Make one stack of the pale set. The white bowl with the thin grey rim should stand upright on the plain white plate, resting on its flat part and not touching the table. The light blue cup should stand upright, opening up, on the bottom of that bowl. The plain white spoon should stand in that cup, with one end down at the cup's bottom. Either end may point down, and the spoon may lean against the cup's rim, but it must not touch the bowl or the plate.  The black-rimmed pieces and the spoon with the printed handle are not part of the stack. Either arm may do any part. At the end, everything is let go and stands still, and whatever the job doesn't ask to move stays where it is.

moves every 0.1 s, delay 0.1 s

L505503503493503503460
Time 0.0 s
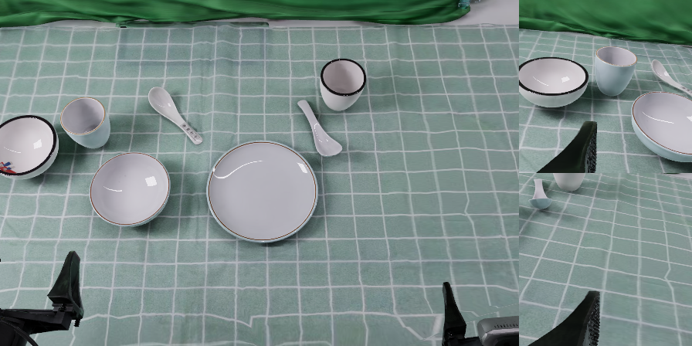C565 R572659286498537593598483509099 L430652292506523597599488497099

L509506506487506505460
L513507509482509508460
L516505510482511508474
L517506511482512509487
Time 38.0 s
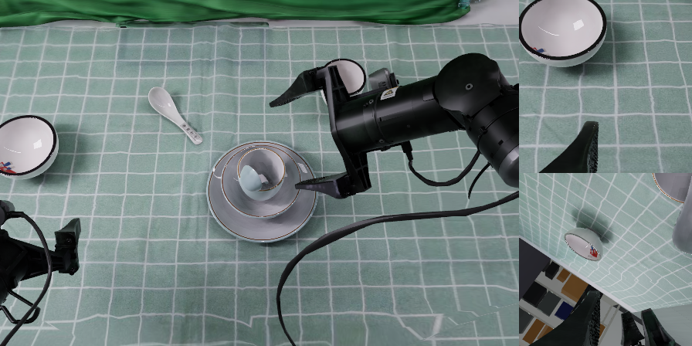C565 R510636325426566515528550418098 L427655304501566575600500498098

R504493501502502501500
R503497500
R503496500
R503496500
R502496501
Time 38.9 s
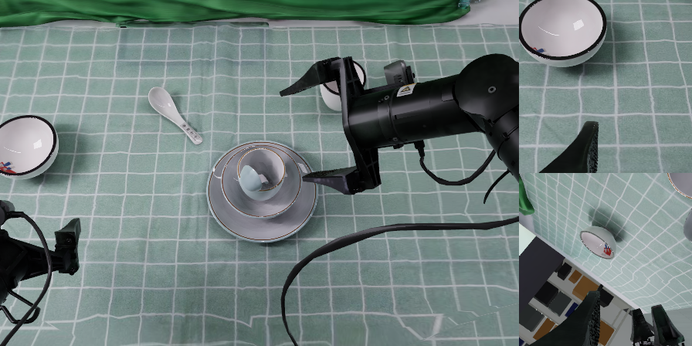C565 R511632325426564519525553419098 L427655304501566575600500498098

hold
hold
hold
hold
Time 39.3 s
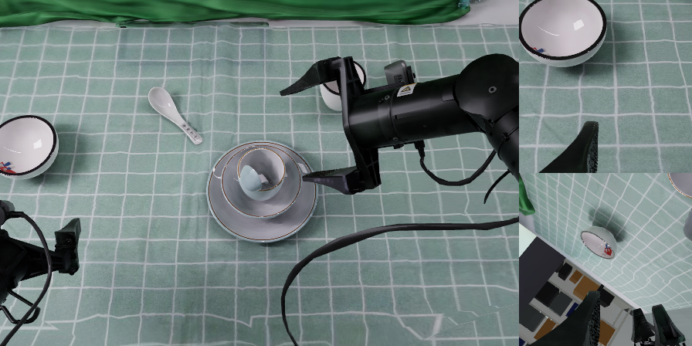C565 R511632325426564519525553419098 L427655304501566575600500498098

hold
hold
hold
hold
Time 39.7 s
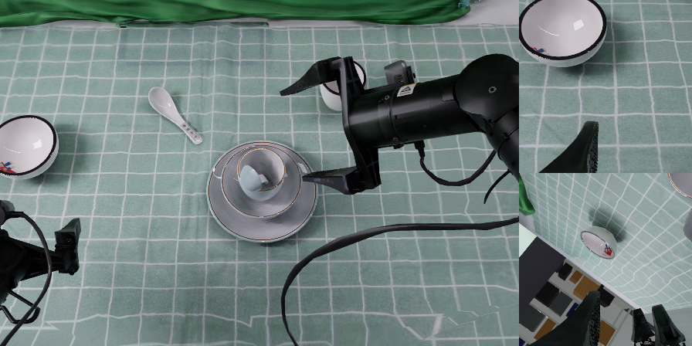C565 R511632325426564519525553419098 L427655304501566575600500498098

hold
hold
hold
hold
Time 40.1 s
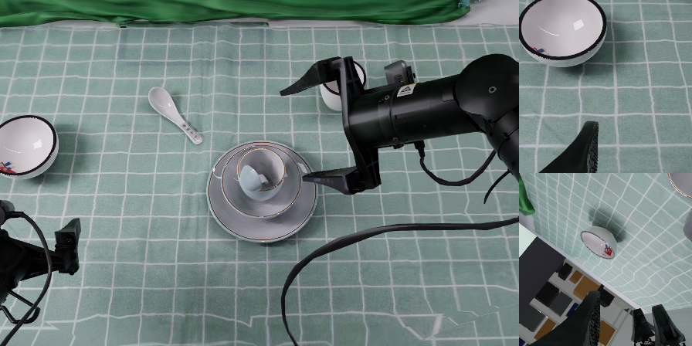C565 R511632325426564519525553419098 L427655304501566575600500498098

done
